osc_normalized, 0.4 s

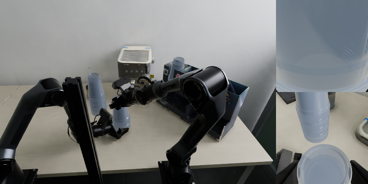R 289 -83 171, 64 47 -60, 59 -81 -1, 62. L 287 -79 17, 57 -74 -35, -79 -61 0, 89. Camera -363 -133 664, 82 -5 -56, -6 -100 0

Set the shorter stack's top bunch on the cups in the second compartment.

[-0.023, -0.120, 0.583, -0.002, -0.007, -0.083, 0.56, 0.002, 0.002, -0.001, 0.000, 0.000, 0.000, 0.02]
